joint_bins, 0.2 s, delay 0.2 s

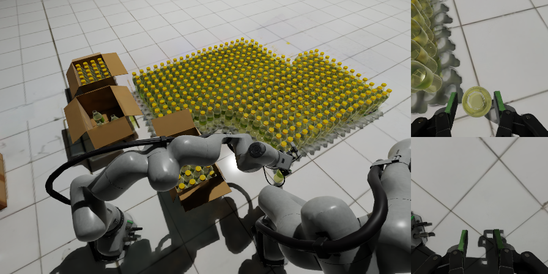R joints -30 -40 -42 -137 -26 103 -43, 63 -780 331, 0 0 -100, -22 -98 0, 41. L joints -62 54 -13 -71 24 165 -12, 279 -478 163, 20 -63 -75, -95 -30 0, 57. Camera -236 -65 1104, 59 1 -80, 2 -100 0

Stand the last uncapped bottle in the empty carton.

128 128 128 128 128 128 128 114 128 128 128 128 128 128 128 157
